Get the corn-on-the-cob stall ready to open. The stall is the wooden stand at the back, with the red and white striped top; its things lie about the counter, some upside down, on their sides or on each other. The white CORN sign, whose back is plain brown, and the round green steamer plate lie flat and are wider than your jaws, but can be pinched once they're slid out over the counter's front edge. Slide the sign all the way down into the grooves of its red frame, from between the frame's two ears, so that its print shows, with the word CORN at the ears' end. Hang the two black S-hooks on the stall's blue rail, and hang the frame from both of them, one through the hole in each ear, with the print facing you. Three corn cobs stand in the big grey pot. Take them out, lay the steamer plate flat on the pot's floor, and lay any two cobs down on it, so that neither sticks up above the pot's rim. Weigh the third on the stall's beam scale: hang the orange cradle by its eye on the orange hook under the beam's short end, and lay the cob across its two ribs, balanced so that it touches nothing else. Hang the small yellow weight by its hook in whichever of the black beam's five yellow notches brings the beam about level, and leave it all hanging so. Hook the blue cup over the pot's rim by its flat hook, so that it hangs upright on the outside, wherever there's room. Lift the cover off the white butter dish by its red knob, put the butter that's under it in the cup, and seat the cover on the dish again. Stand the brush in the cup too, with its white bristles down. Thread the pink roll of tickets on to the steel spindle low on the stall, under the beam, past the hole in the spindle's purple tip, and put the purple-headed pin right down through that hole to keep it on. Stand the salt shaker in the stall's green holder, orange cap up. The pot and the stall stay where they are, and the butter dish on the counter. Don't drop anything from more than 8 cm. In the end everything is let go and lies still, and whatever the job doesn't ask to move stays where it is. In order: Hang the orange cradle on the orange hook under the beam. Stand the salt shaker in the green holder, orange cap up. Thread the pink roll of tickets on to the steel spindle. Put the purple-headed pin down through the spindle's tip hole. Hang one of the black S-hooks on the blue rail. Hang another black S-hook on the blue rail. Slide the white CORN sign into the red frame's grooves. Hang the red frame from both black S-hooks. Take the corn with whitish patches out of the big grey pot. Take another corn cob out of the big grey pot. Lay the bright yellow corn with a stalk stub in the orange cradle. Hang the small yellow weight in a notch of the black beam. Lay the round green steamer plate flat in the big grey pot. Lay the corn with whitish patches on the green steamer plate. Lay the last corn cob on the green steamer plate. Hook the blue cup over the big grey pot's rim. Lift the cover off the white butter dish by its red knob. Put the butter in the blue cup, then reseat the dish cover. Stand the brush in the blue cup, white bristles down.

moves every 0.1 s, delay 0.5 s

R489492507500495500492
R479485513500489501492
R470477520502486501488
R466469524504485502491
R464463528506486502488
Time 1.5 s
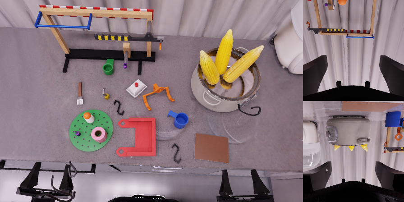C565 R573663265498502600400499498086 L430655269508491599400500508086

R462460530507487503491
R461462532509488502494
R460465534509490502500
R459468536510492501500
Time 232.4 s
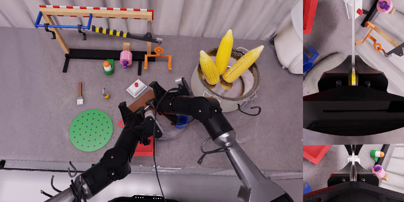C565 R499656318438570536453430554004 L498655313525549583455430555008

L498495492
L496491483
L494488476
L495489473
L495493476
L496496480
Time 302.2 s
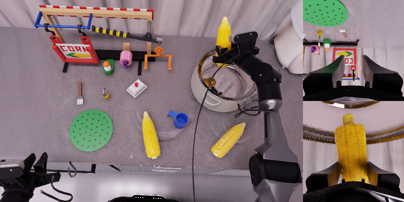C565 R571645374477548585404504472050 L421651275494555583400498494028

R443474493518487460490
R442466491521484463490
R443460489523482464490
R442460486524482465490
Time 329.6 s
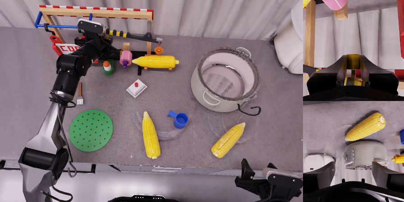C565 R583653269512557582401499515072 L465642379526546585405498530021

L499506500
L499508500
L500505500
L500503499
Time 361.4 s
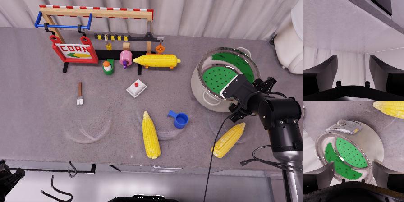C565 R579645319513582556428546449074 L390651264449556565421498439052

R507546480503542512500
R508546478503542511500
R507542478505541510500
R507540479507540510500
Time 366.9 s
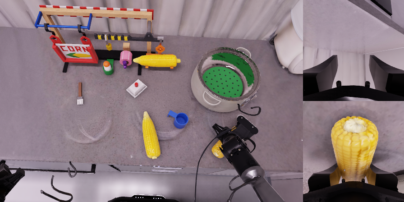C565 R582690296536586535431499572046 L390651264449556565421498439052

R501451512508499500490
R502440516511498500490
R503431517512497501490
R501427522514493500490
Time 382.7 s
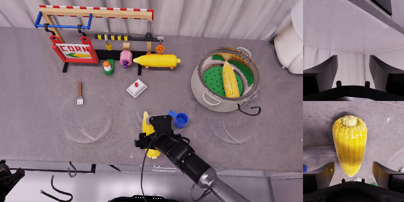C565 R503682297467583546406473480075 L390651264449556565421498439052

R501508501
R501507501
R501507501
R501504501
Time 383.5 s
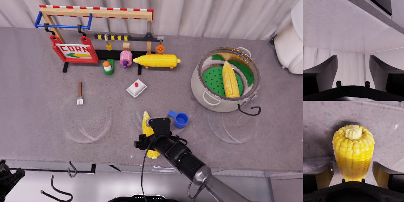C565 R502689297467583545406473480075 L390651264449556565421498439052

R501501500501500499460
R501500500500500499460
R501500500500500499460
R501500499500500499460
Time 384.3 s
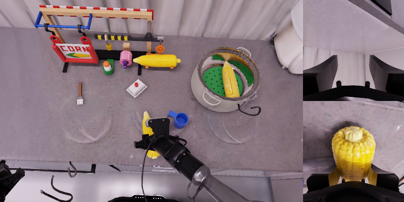C565 R502690298467582546406473480049 L390651264449556565421498439052

hold
R500495500
R499490502501500501490
R497485503502500502490
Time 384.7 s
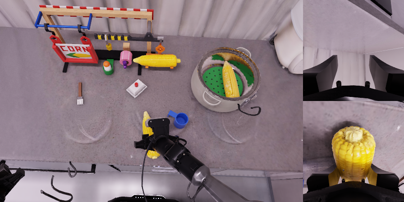C565 R502690297467582546406474479049 L390651264449556565421498439052

R496479503503499502490
R495470504503499503490
R494462506504499504490
R495456513506500505490
R498456519507501505490
R506455531509502504490
R513453541511502503490
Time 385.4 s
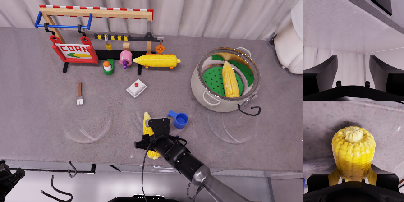C565 R503689297469584545405476479049 L390651264449556565421498439052

R520448550513502503490
R524446553514502502490
R530444554515503501490
R534443554515503500490
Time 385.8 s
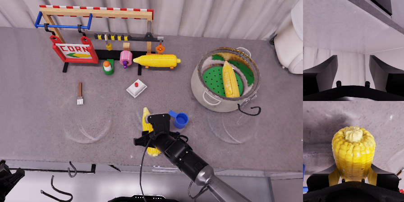C565 R503681300468582547406475478049 L390651264449556565421498439052

R539442552516503499490
R543440550516503498490
R546439546517503498490
R548438543517503497490
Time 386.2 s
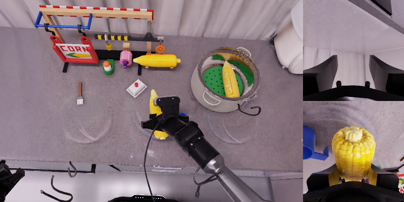C565 R510669314470577556405478478049 L390651264449556565421498439052

R549438538517503497490
R549438533517503496490
R553440530517503496490
R557441530517504495490
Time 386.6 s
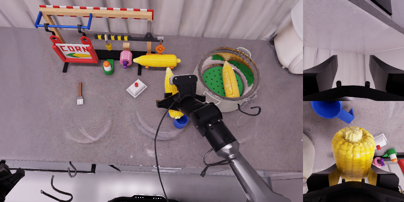C565 R524657330476572565403486479049 L390651264449556565421498439052

R560455531517507497490
R560469531517510500490
R550484527516511503490
R540493525515510505490
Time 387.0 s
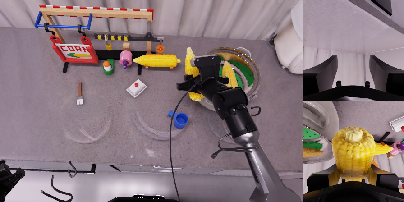C565 R541645341483566573402496481049 L390651264449556565421498439052

R527491519514508505490
R520486515513506505490
R511475510513504504490
R506467507513503504490
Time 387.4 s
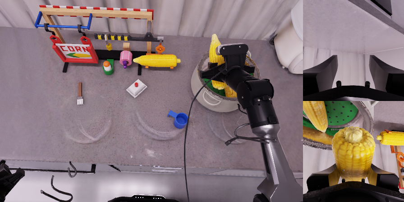C565 R562640350493560579401503489049 L390651264449556565421498439052

R503464506513502503490
R502464505512501503490
R502464505512501503490
R502465505512501503490
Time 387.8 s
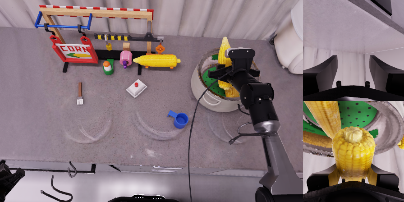C565 R571649354499559581400502497049 L390651264449556565421498439052

R502467504511501502490
R501473502508501502490
R501483501505500501490
R500493500
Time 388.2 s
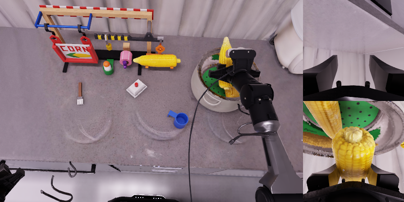C565 R571649354499558582400501498049 L390651264449556565421498439052

hold
R500502500
R500502500
R500502500
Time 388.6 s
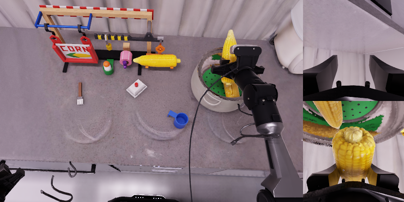C565 R572642355499550586400500499049 L390651264449556565421498439052

R500502500
R500502500
hold
hold
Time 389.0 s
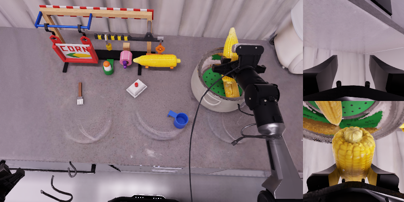C565 R572640356499549587400499499049 L390651264449556565421498439052

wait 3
R500518497494500500490
R500534494488500499490
R500542494486500499490
R500546495486500499490
R500545497488500499490
R500542498489500500490
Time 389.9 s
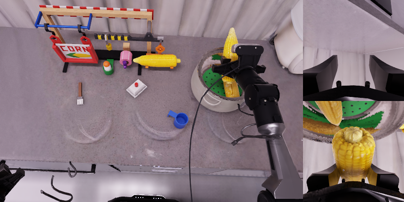C565 R572641355499549587400500499049 L390651264449556565421498439052

R500537498491500500490
R500533498492500500490
R500523498494500499490
R500513499496500500490
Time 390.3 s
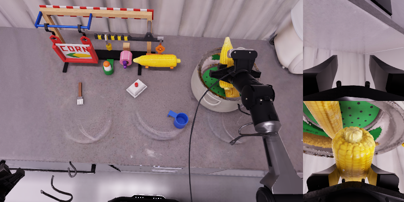C565 R572651354499559581400500499049 L390651264449556565421498439052

R500506499
R499504498
R500504498
R500504498
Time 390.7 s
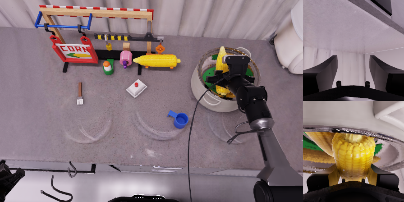C565 R572662353499565576400500499049 L390651264449556565421498439052

R500503498
R499503498
R500503499
R500502499
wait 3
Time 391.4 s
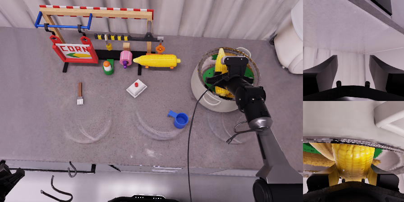C565 R572663353499566575400500499049 L390651264449556565421498439052

R500500500499500499490
R500500501497500499490
R500502501495500500490
R499503500494500500490
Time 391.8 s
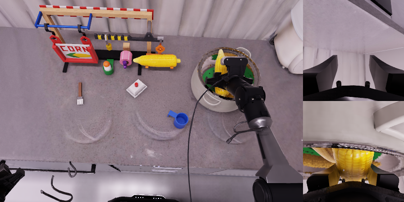C565 R572664353499567574400500499049 L390651264449556565421498439052

R499504499494500500490
R500504499494500499490
R500504499494500499490
R500504499494500500490
R500505499493500500490
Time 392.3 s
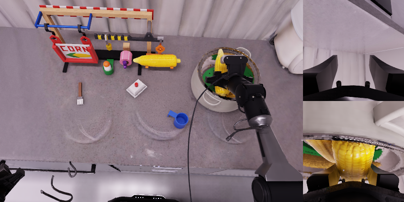C565 R572664353499570572400499499049 L390651264449556565421498439052

R501505498493501500490
R501505497493501499490
R501504497493501499490
R501504496493500499490
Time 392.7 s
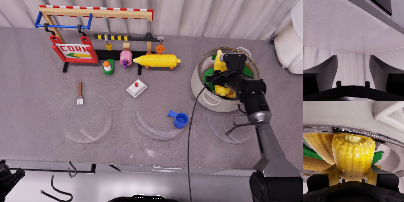C565 R572665354498574568400499498049 L390651264449556565421498439052

R501505496493500499490
R501507495492500499490
R502509494491500499490
R502510493491500499490
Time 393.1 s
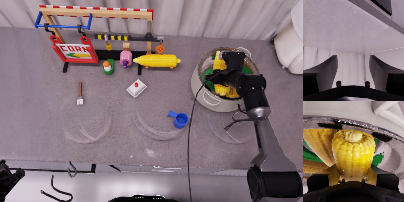C565 R571665354498578563400499498049 L390651264449556565421498439052

R502512493490500499490
R502513493492501499490
R502513493493501499490
R502514493494501499490
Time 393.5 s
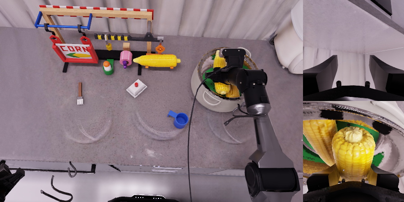C565 R571664354498580560400499498049 L390651264449556565421498439052

R502514493494500499490
R502514493494500499490
R501513493494500499490
R501513494494501499490
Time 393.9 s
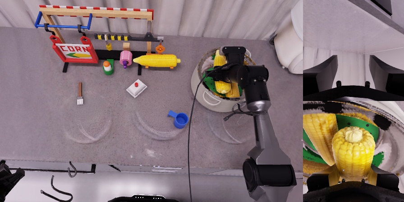C565 R571663354498582557400499498049 L390651264449556565421498439052

R501512494495500499490
R501509495496500499490
R500506497
hold
R499490504504500501490
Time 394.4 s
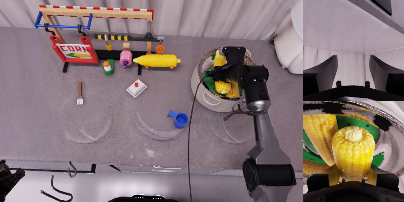C565 R571664354498583556400499498049 L390651264449556565421498439052

R500489503504500501490
R501490503504500500490
R501490503504500500490
R500491503503500501490
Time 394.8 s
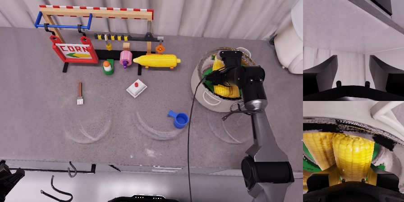C565 R572669352499587549400500498049 L390651264449556565421498439052

R500491503
R500493502
R500494502
R499496501
R499497501
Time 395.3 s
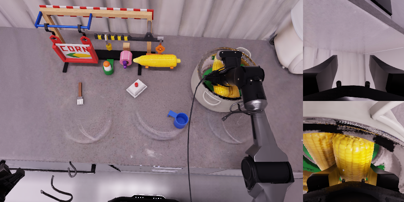C565 R572669352499587550400500498049 L390651264449556565421498439052

hold
hold
hold
hold
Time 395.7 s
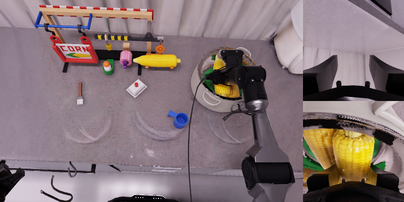C565 R572668352499586551400500499049 L390651264449556565421498439052

hold
R500501499500500500514
R500501499500500499509
R500501499500500499506
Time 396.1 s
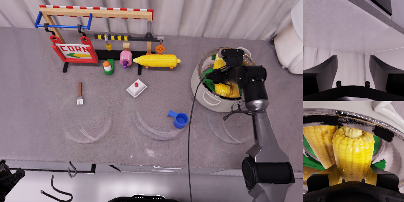C565 R572667353499585552400499499049 L390651264449556565421498439052

R500505499
R500510499
R499510499
R499510499
R499509499
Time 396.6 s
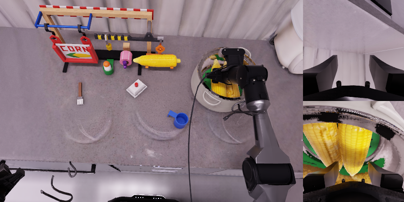C565 R572665353499584554400499499058 L390651264449556565421498439052

R499495498
R500479496500500500500
R500469493502500501500
R500465491503500501500
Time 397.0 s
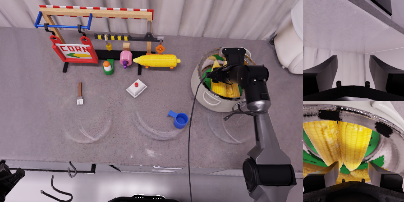C565 R572665353499584554400499499057 L390651264449556565421498439052

R497464474502499504512
R495462457501499508512
R493468442499498510516
R492476435498497512511
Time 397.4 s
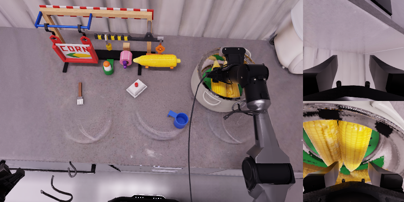C565 R572663353499585553400499499057 L390651264449556565421498439052

R488492436497493510505
R485505439497489508500
R481520445498484504500
R479531450498480501500
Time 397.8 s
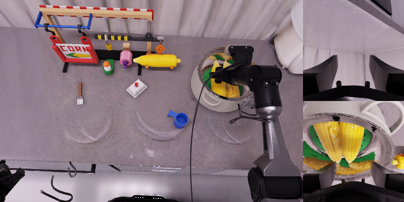C565 R571652344495583555400496498071 L390651264449556565421498439052

R479541453498477498500
R478547454497475497500
R476552456497474497500
R475555457498473497500
